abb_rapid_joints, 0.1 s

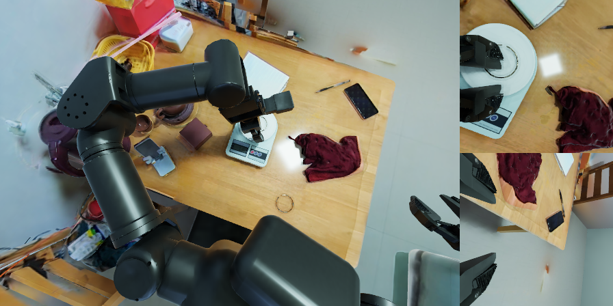R joints 17 -42 -59 -139 -27 81 58, 371 -441 117, 74 32 -59, 38 -93 -4, 82. L joints 74 134 90 -110 108 74 9, 418 101 57, 16 -30 -94, -88 -48 1, 29. Camera 172 120 700, 20 8 -98, 34 -94 -1
T_ROB_R: MoveAbsJ [16.6,-41.7,-58.9,-139.4,-27.4,81.2,58.4], vmax, fine, tool0;
T_ROB_R: g_MoveTo 82.4;
T_ROB_L: MoveAbsJ [74.4,133.6,89.7,-110.2,108.3,74.4,9.1], vmax, fine, tool0;
T_ROB_L: g_MoveTo 28.6;

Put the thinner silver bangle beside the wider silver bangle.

T_ROB_L: MoveAbsJ [74.1,133.6,89.8,-110.1,108.3,74.5,8.8], vmax, fine, tool0;
T_ROB_L: g_MoveTo 30.1;
